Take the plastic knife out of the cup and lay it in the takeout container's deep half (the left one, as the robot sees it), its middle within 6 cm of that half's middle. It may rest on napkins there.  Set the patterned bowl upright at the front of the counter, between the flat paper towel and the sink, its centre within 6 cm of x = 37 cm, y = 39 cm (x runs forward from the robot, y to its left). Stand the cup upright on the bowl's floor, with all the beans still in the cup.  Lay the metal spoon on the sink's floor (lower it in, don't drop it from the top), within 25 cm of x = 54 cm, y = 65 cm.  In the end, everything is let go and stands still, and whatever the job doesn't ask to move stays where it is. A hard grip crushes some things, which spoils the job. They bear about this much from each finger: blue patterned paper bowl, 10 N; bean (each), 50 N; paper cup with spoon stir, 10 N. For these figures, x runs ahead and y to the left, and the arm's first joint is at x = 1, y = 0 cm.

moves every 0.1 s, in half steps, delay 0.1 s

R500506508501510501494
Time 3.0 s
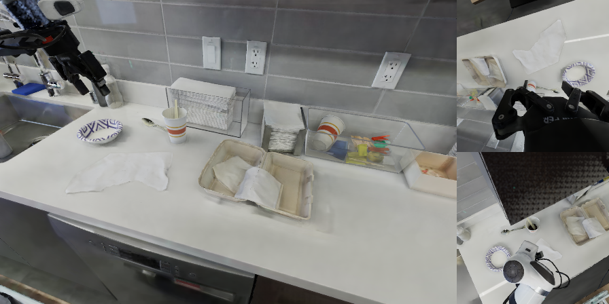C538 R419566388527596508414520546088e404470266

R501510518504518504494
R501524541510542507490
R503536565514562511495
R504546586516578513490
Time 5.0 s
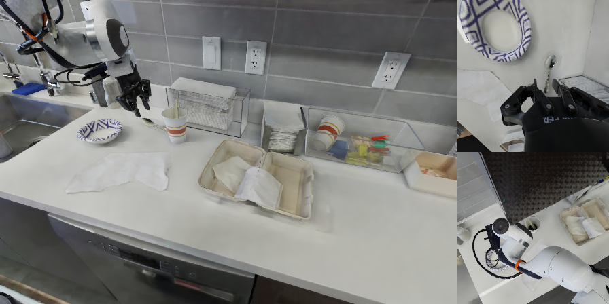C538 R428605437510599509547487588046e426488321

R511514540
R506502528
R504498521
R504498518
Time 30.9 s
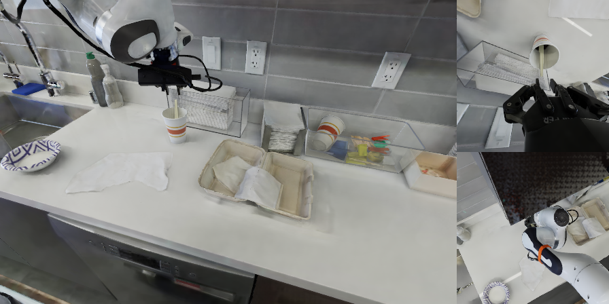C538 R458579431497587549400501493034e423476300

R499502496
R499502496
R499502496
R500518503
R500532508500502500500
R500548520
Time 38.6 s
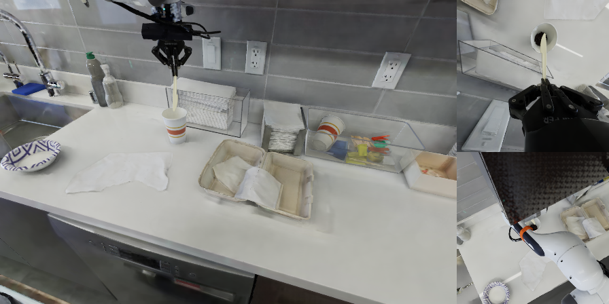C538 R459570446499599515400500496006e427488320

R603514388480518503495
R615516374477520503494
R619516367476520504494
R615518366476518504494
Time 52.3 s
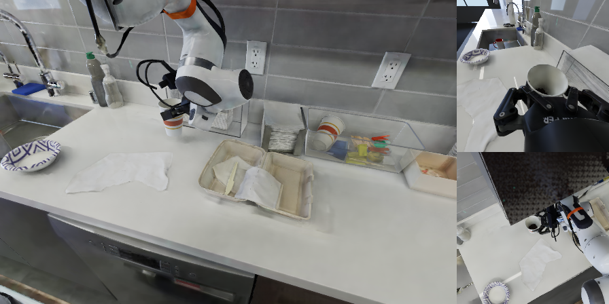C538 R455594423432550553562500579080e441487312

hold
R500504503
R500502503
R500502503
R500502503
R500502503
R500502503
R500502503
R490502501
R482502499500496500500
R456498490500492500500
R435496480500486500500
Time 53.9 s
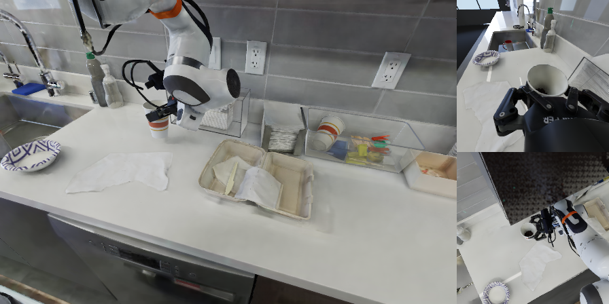C538 R437594419424549543551503586080e437484311

R322474432504464496500
R322474429504464496500
R325476429504464496500
R328478429504464496500
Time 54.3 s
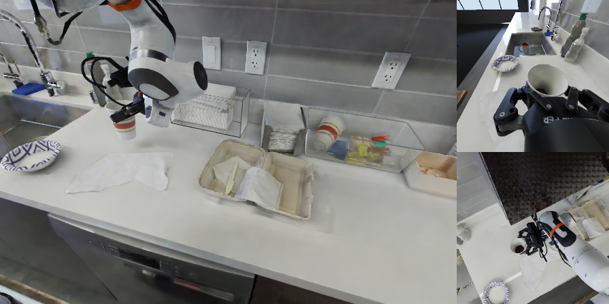C538 R409591411417549528534503594080e429480307

R330482429504464496500
R332486430504464496500
R332492433504464496500
R333496435504464496500
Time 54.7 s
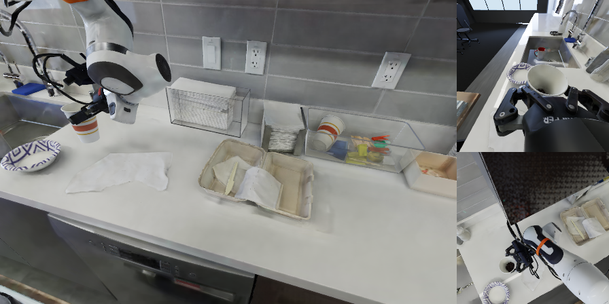C538 R379588400413548509512503599080e421477304

R342504440504466496500
R352510445506468494500
R377514459506474494500
R397514467507478496500
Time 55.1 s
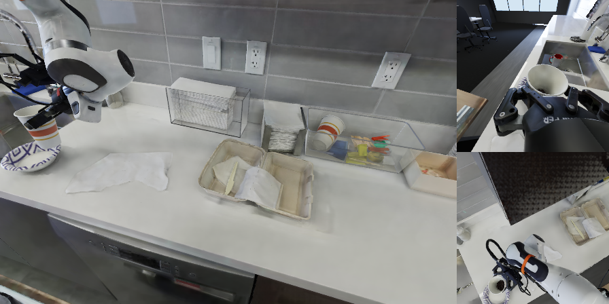C538 R357588391412548495496503600080e416476303

R429514480506486497500
R452516491506490497500
R473516501506496497500
R484516507
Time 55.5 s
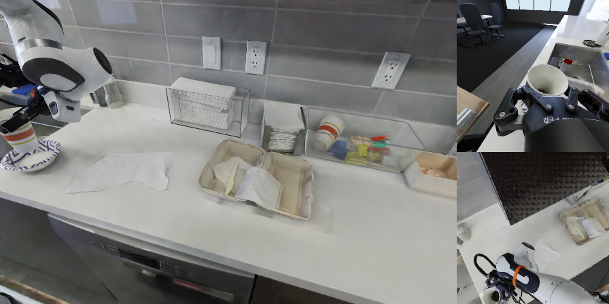C538 R347588387413548489488502599080e414476303

R490516510
R493514513
R494514511
R496514513
R496514513
R496514513
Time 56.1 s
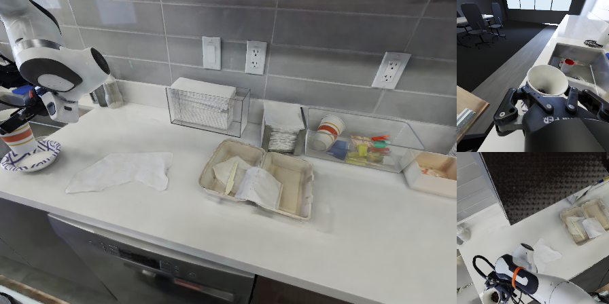C538 R347589387414549489488502599080e414476304

R494510511
R494506508
R497500508
R497496508
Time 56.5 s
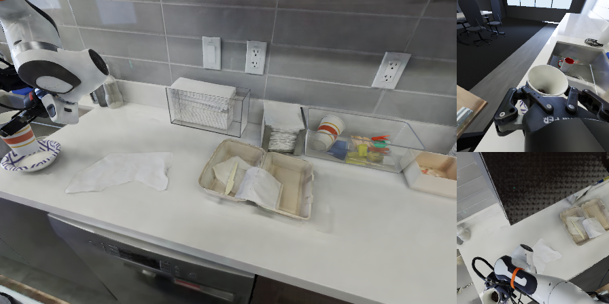C538 R346590387414550489488500599080e414477304

R500494508
R500496506
R500498503
hold
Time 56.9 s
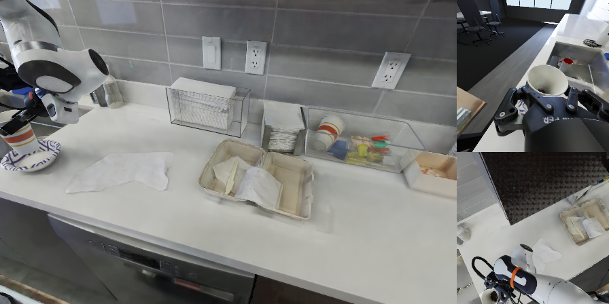C538 R346590388414550490488500599080e414477305

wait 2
R503506500
R501514499
R500534500
R500552500
R499560499
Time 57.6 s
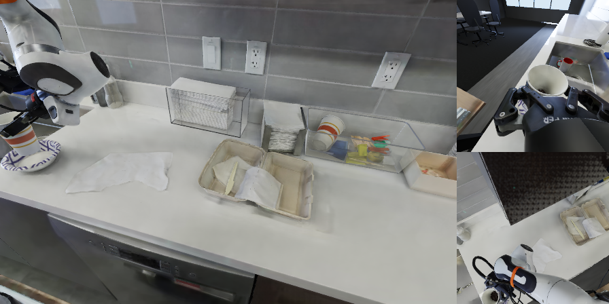C538 R346593389414550490489500599080e414478307

R499558499
R497550500
R497540503
R497532503
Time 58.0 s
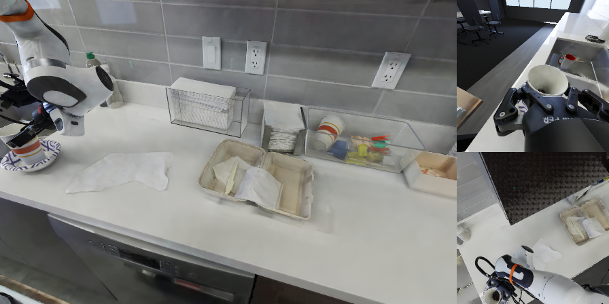C538 R346601388414549490489500599080e415481312

R497528500
R497522500
R497516497
R499510499
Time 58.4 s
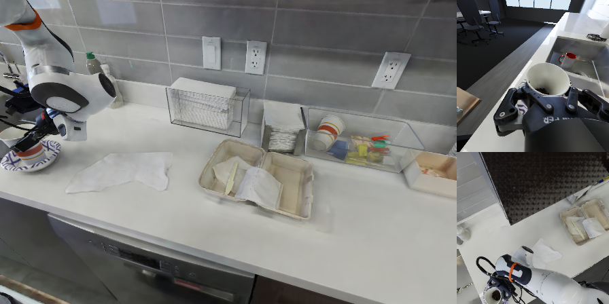C538 R346604388413549490489500599080e416482314

R499506499
R497504500
hold
R499504499
hold
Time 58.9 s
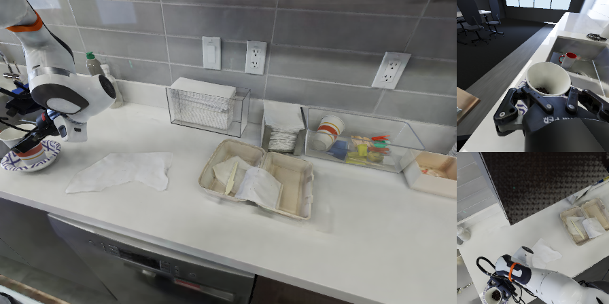C538 R346605388413549490489500599080e416483315

hold
hold
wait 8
R503500497499500499508
R504498496499500499508
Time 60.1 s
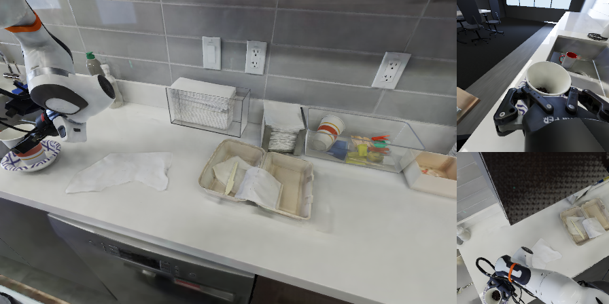C538 R346605388414549490488500599082e416483315

R508496497499500499506
R514492497
R530484499
R542474500
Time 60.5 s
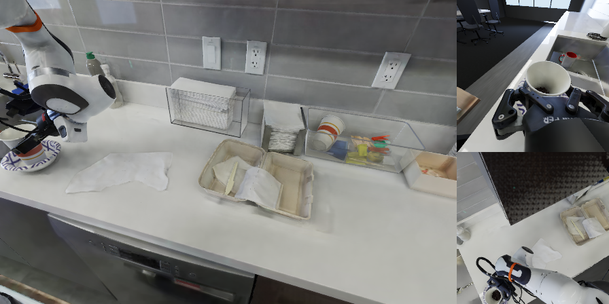C538 R347605388414550491489500599088e416482315

R559460500
R574446497
R578430496
R576420494
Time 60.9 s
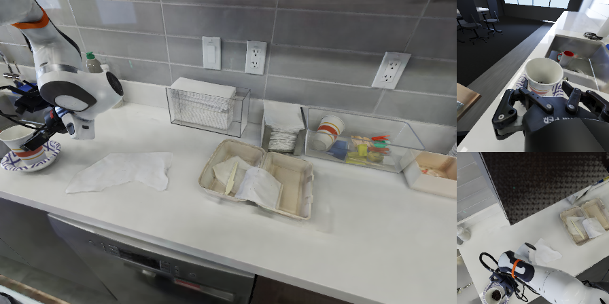C538 R355602390414550492490499599088e417481312

R562420492496496501500
R551422489494496500500
R538436487494496500500
R530448485493496499500
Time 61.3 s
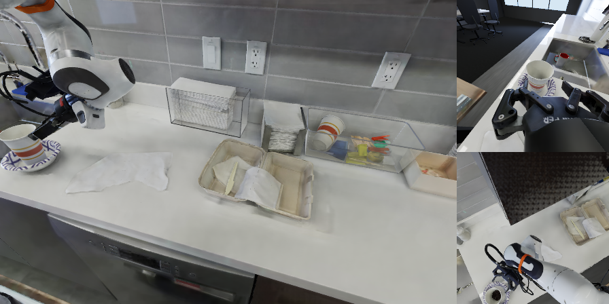C538 R363593392413549493490498599088e418478307

R521462484493496499500
R518472484493496499500
R516478484493496499500
R514482483494496500500
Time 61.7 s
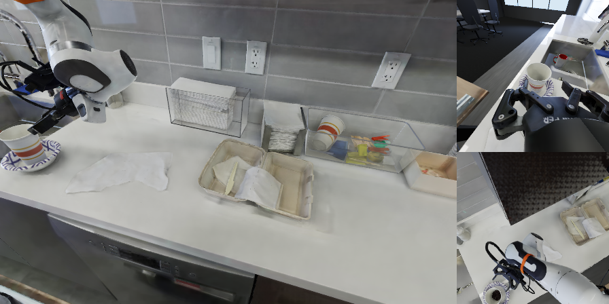C538 R364590392414550493490498599088e418477305

R513484484494496500500
R513484484494496500500
R513484484494496500500
R513484484494496500500
R511486489494496500500
R507490493
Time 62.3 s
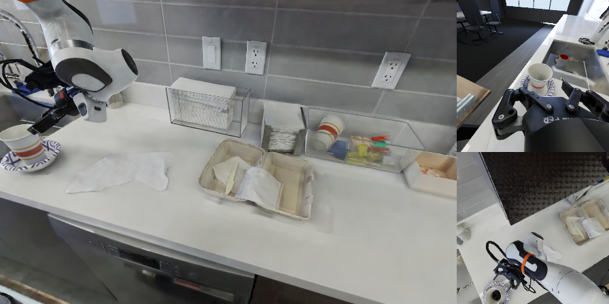C538 R366588390414549490489500599088e418477304

R503494497
hold
R496500501
R496502501
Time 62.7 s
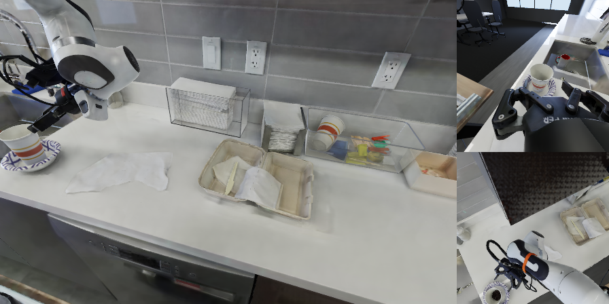C538 R366587389414549489488501599088e418477304

R496502501
hold
hold
hold
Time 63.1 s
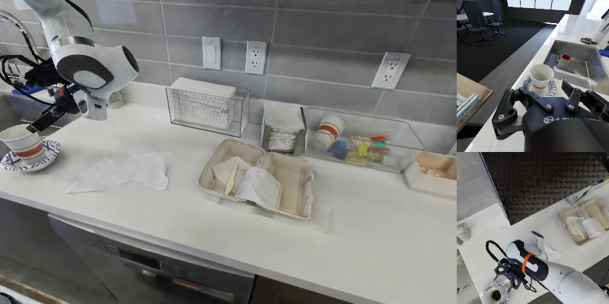C538 R365587389414549489488501599088e418477304

R500502503
R500502503
R501504501
R501504501
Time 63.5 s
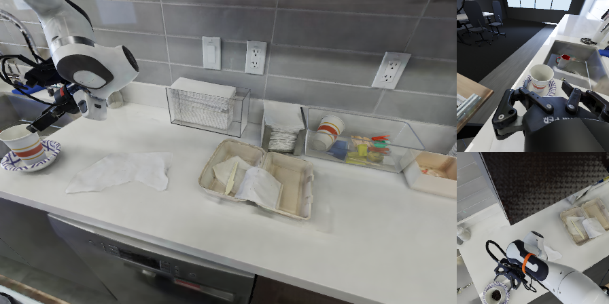C538 R365587389414549489488501599088e418477304

hold
hold
hold
hold
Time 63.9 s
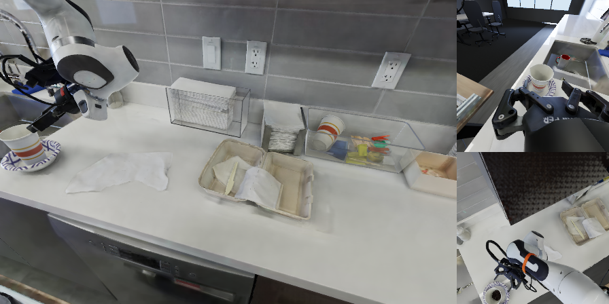C538 R366587389414549489488501599088e418477304

hold
hold
hold
hold
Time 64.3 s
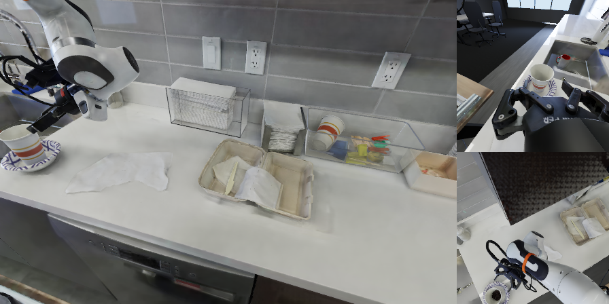C538 R366588389414549489488501599088e418477304

done
